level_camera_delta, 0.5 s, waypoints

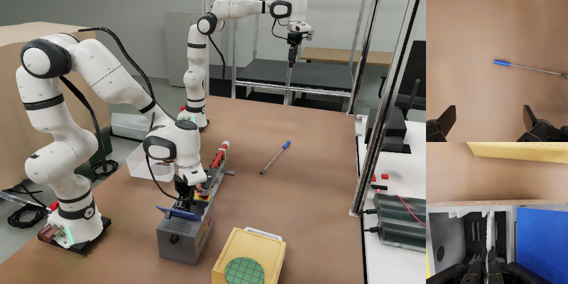R -95 755 864, 1 100 2, -29 2 -96, 7. L 427 406 1647, 2 100 0, -37 1 -93, 90. Camera 890, 0 47 88, 100 0 0

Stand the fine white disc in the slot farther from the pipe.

R501500500500500500514
